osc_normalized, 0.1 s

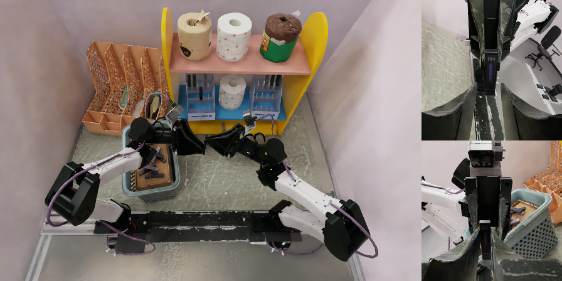R 202 -28 315, 36 89 27, 83 -18 -53, 12. L 191 -4 284, -13 -98 13, -83 18 53, 30. Camera -178 -8 951, 51 -3 -86, -1 -100 3

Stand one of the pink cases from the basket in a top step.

[-0.005, -0.052, -0.027, -0.004, -0.017, -0.053, 1.00, 0.011, 0.054, -0.023, 0.014, -0.005, 0.049, 0.33]
